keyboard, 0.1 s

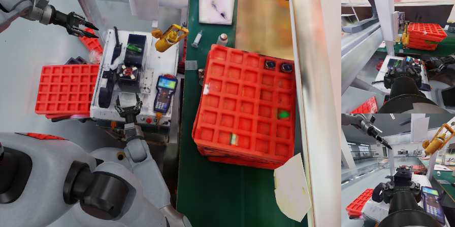R -196 995 374, -22 26 94, 98 3 22, 80. L -311 833 596, 74 67 6, 8 -1 -100, 37. Camera 1116, 1 96 27, 100 -1 0

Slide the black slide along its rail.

R> d1 L> x1
